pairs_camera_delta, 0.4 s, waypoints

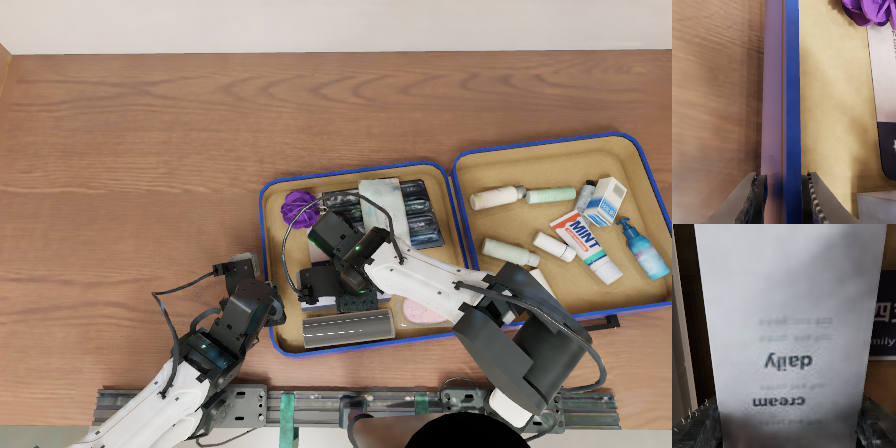R 19 126 891, -15 36 92, -12 -93 35, 48. L -126 118 885, 18 -35 92, 94 -22 -26, 15. Camera 914, -2 -34 -94

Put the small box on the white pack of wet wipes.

R: position x=-1 y=+1 z=+0 rotation rx=+0.0 ry=-0.5 rz=+0.2 grip=+15 | L: position x=+0 y=+0 z=+0 rotation rx=+0.0 ry=+0.1 rz=-0.1 grip=-7
